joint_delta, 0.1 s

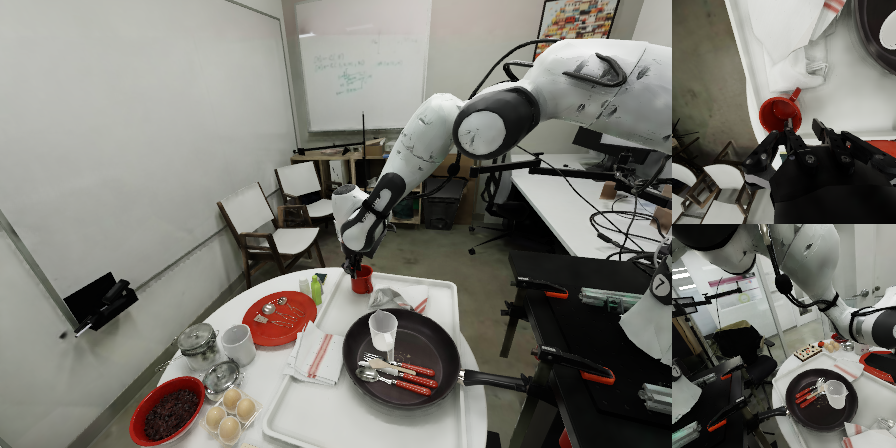R joints -17 71 -7 -75 -6 148 -5, 653 -288 114, -3 -17 -99, 17 97 -17, 40. Camera 400 492 712, 33 -83 -44, -94 -33 -8

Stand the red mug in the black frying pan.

R492537504543503493499501
